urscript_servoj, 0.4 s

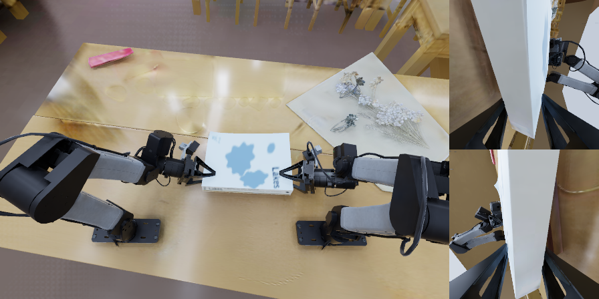R joints -11 81 17 -28 -68 4, 165 -182 63, 17 91 -37, -15 -35 -92, 51. L joints -26 89 18 24 59 -50, 166 65 63, -8 -92 -38, 2 -38 92, 54. Camera -79 3 730, 46 1 -89, 1 -100 -1
servoj([-0.1917, 1.4143, 0.3023, -0.4821, -1.1888, 0.0627]) # right
rq_move(123) # right
servoj([-0.4621, 1.5534, 0.3063, 0.4103, 1.0276, -0.8660]) # left
rq_move(116) # left

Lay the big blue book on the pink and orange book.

servoj([-0.1961, 1.4503, 0.2871, -0.3767, -1.2217, 0.0233]) # right
rq_move(138) # right
servoj([-0.4778, 1.5950, 0.2814, 0.5530, 1.0156, -0.8581]) # left
rq_move(132) # left
